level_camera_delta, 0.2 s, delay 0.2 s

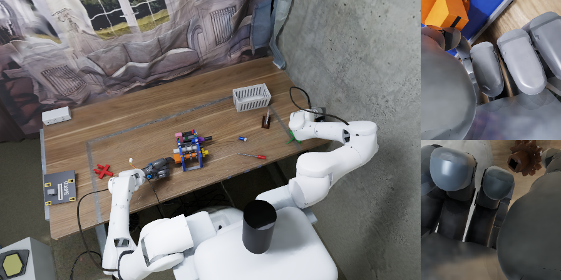R 547 1162 853, 45 86 -22, -64 14 -76, 38, tips -52 -141 233, -49 -188 232, -8 -128 156, 13 -124 144, 20 -139 139. L -177 1176 666, 93 8 36, -17 96 21, 0, tips -43 167 217, -45 171 217, -16 144 139, 0 148 130, 17 150 127. Camera 1238, 0 83 55, 100 0 0

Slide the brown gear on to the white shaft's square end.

R510506508505510504494t501497499i500500500m500500500 L500500500500500500500t500500500r500500500l500500500
